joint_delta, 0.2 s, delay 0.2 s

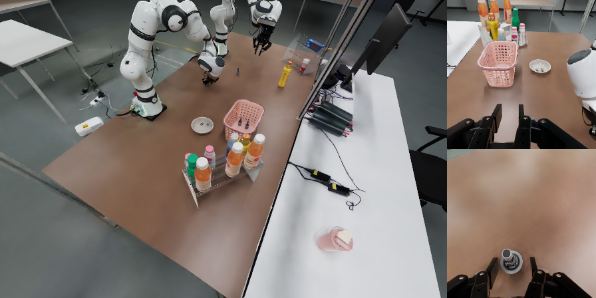R joints 28 30 30 -131 49 150 -133, 180 -36 31, -47 34 -82, 59 81 0, 49. L joints -23 11 -12 -113 -69 136 103, 525 50 344, 4 -82 -57, -100 -6 2, 28. Camera 844 -1156 876, -22 55 -81, 88 46 7

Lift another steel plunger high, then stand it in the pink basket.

R500492500495500498501501 L500500500500500500500501
